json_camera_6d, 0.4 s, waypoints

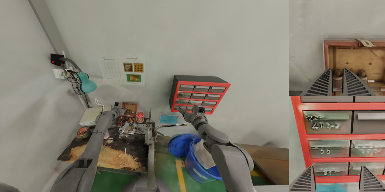R 332 101 653, 12 -25 96, 99 8 -10, 99. L -233 146 907, 7 -1 100, 100 6 -7, 22. Base. Camera 757, 1 -84 -54
{"right": {"position": [0.332, 0.101, 0.653], "rotation": [0.048, -0.965, -0.256, 0.991, 0.077, -0.105], "gripper": 0.099}, "left": {"position": [-0.233, 0.146, 0.907], "rotation": [0.058, -0.998, -0.013, 0.996, 0.059, -0.073], "gripper": 0.022}, "base": [0.000, 0.000, 0.000]}

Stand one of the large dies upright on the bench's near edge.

{"right": {"position": [0.332, 0.101, 0.653], "rotation": [0.049, -0.966, -0.256, 0.992, 0.078, -0.104], "gripper": 0.099}, "left": {"position": [-0.228, 0.154, 0.948], "rotation": [0.053, -0.999, -0.014, 0.995, 0.054, -0.081], "gripper": 0.022}, "base": [0.000, 0.000, 0.000]}
